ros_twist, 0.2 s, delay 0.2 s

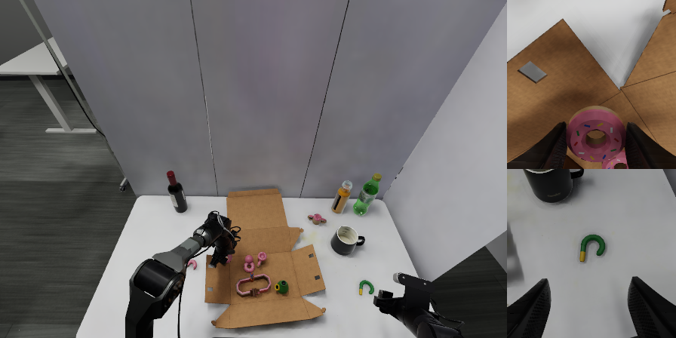R 190 -355 216, 61 -12 -78, -24 -97 -3, 55. L 360 140 71, 0 -4 -100, 89 -45 1, 43. Camera -46 32 945, 71 2 -71, 3 -100 1

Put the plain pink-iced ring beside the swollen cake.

right_twist: {linear: {x: 0.000, y: 0.000, z: 0.000}, angular: {x: 0.00, y: 0.00, z: 0.00}}
right_gripper: {position: 0.055}
left_twist: {linear: {x: -0.001, y: -0.031, z: -0.019}, angular: {x: 0.02, y: 0.02, z: 0.05}}
left_gripper: {position: 0.037}
